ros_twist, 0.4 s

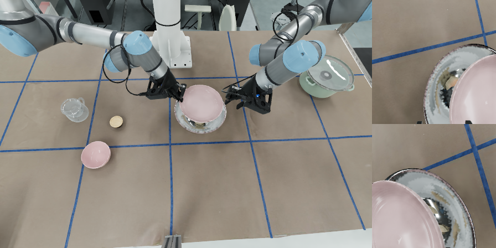R 439 46 150, 12 44 -89, -23 -86 -46, 7. L 499 261 195, -9 -33 -94, -25 -91 34, 55. Camera 857 24 807, -41 6 -91, 6 100 3

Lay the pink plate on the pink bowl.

right_twist: {linear: {x: 0.001, y: -0.001, z: -0.001}, angular: {x: 0.00, y: 0.00, z: 0.00}}
right_gripper: {position: 0.000}
left_twist: {linear: {x: -0.001, y: -0.001, z: -0.002}, angular: {x: 0.00, y: 0.00, z: 0.00}}
left_gripper: {position: 0.055}
